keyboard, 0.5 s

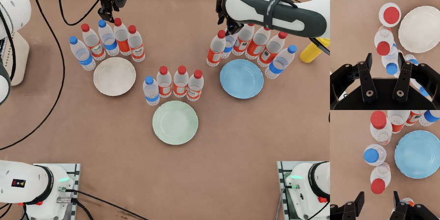R 210 782 584, -1 100 2, 44 3 -90, 54. L -217 785 653, 1 100 1, -30 1 -95, 54. Camera 1048, -2 95 31, 100 2 0

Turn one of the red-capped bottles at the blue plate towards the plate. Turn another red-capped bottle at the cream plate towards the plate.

R> f1 w1 x1
